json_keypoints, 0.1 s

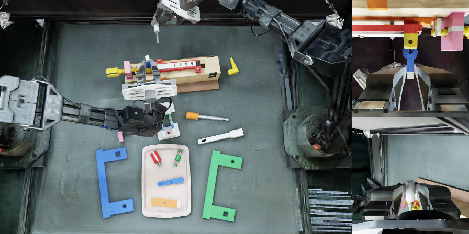R 321 31 174, -2 70 -71, 8 -71 -70, 14. L 200 56 154, 94 11 -32, -12 99 0, 10. Camera -180 -17 993, 25 -1 -97, 1 -100 1
{"right": {"points": [322.6, -53.3, 259.1, 319.3, 43.2, 185.8, 322.1, 19.2, 161.9]}, "left": {"points": [87.1, 43.5, 192.1, 198.6, 71.2, 154.2, 202.0, 41.6, 154.3]}}

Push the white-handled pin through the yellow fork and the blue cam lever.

{"right": {"points": [320.6, -51.4, 258.0, 317.2, 40.2, 179.9, 319.0, 26.1, 165.8]}, "left": {"points": [86.9, 43.4, 189.9, 198.8, 66.3, 151.9, 201.1, 46.4, 151.9]}}
